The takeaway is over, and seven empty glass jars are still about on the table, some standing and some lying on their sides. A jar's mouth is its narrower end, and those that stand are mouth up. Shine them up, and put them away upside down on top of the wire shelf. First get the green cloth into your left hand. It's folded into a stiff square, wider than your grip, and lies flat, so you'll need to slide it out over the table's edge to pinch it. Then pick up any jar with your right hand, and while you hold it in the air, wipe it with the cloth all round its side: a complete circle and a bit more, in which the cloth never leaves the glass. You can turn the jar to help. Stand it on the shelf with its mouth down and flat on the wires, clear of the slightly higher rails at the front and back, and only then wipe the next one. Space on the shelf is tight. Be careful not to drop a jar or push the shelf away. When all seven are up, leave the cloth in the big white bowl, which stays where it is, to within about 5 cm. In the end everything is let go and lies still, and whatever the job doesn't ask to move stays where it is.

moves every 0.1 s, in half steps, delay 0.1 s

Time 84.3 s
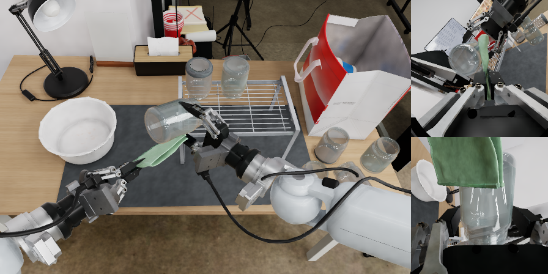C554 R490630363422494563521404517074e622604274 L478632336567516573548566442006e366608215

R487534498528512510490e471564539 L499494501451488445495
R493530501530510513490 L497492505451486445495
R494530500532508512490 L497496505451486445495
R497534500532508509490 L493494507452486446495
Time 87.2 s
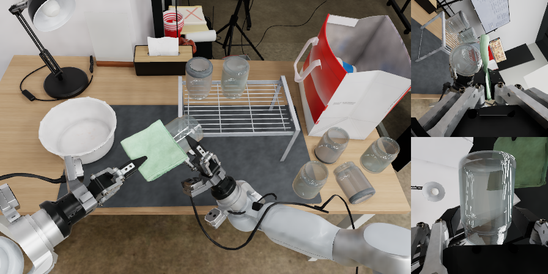C554 R490640358440427532552433446074e598648288 L478631336568516572535407488007e366610215

R506514510495502497490 L497506500
R513530523489506494490 L499506501
R526532533480512486490 L499506501
R532528533470514478490e570484459
R534514526469514477490e582470451 L503494497
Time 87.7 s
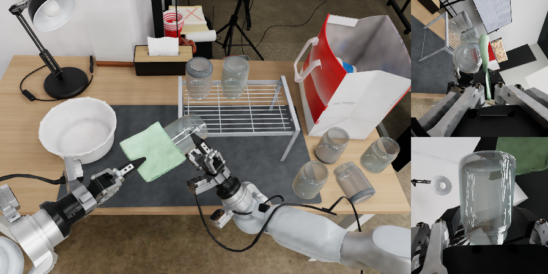C554 R494643363437434542544426450074e603646286 L477633337567518572536407489007e366610214

R534504520469512480490 L503492497
R530502516469510477490 L503494497
R532498515469510474490 L503494500
R530496513469508474490 L503494500525506526495
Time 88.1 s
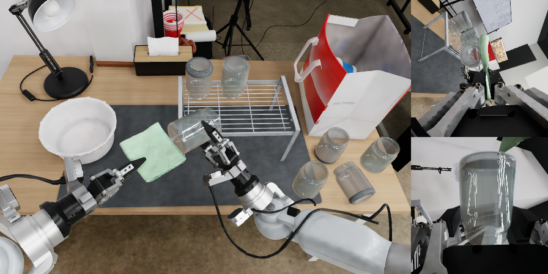C554 R502643368434456561527411465074e618637277 L477632337567517572536407489006e366610214

R531494510469508474490 L500498500549510552495
R532494512469506474490 L500500500556512560495
R532492512469506474490 L501502499556514560495
R535490512470506473490 L501500499557514561495
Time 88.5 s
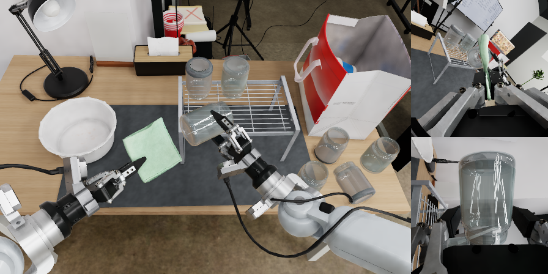C554 R509642372432482571509402485074e628624268 L477631337567517573563435457006e366610214

R535488512470504473490 L499502501557514561495
R539486516470502476490e520464466 L499500501556514560495
R541486519469504477490e514470474 L497502503556512560495
R548490524466506480490 L499500501556512560495
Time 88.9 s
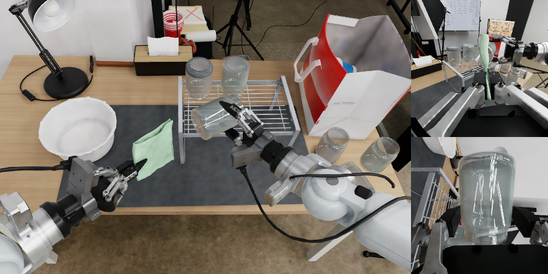C554 R516639374433511573492401507074e632615261 L477631337567516573574493433006e366609215

R551490527466508482490 L500500500556512560495
R556492533467512487490 L500498500557514561495
R553496536465516491490 L500500500557514561495
R552502537465520497490 L499500501556512560495
